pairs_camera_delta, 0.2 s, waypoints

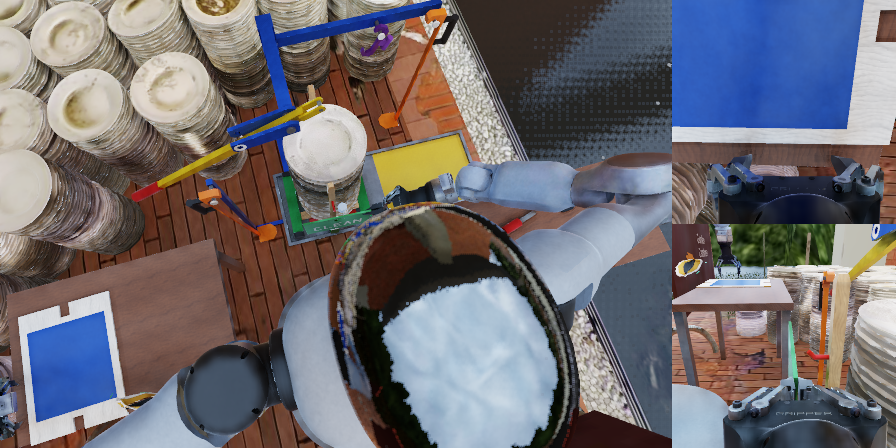R 83 -31 1024, -93 26 25, -21 -95 22, 5. L -786 444 916, -27 29 92, 30 93 -21, 88. Camera 1474, 0 -23 -97

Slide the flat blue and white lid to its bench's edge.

R: position x=+0 y=+0 z=+0 rotation rx=-0.1 ry=+0.0 rz=+0.0 grip=-5 | L: position x=+1 y=+3 z=+3 rotation rx=-0.1 ry=+0.8 rz=-0.3 grip=+1
